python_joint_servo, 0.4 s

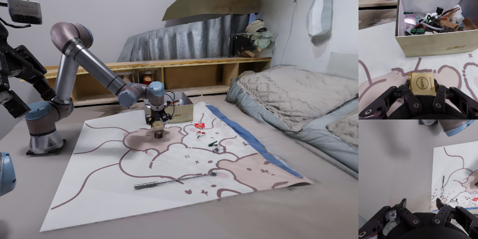R joints 45 -126 110 -95 -70 -41, 379 -371 421, 48 0 -88, 1 100 0, 88. L joints 76 -64 106 -125 -63 75, 592 417 38, 0 46 -89, 100 -1 0, 69. Camera 570 -731 522, 12 93 -36, 99 -13 0
right.servo_j([0.781, -2.195, 1.920, -1.658, -1.225, -0.710])
right.gripper.move(0.088)
left.servo_j([1.323, -1.114, 1.851, -2.180, -1.093, 1.309])
left.gripper.move(0.069)

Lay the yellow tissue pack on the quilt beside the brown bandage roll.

left.servo_j([1.322, -1.082, 1.863, -2.221, -1.094, 1.307])
left.gripper.move(0.035)
